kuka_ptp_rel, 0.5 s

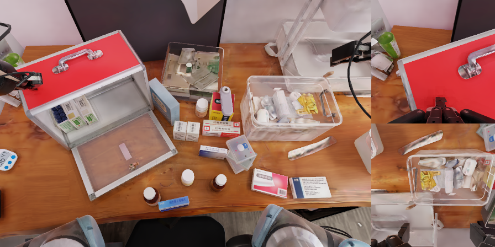R joints 61 -119 116 -113 -81 -24, 428 -409 361, 45 -7 -89, 5 100 -5, 88. L joints -68 -64 -130 -48 83 -166, 441 382 264, 47 7 -88, 13 -99 -1, 0. Camera 79 -3 753, 45 -3 -89, -3 -100 2

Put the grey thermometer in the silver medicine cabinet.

R: PTP_REL {A1 20.86, A2 10.85, A3 7.05, A4 -21.61, A5 -12.74, A6 22.02}
L: GRIP(0.0)
